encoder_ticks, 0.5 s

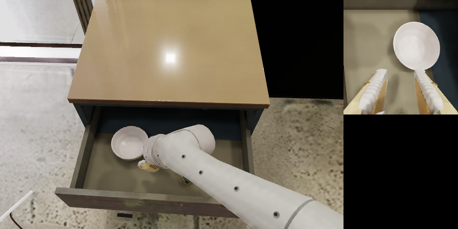R joints -11 21 46 100 -3 33 -49, 541 20 139, 32 47 -82, 95 -21 24, 45. Camera 179 -76 924, 55 2 -84, 3 -100 0
1927,2285,2575,3187,2013,2419,1493,45

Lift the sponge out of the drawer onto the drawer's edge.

1865,2258,2541,3216,2057,2406,1591,68
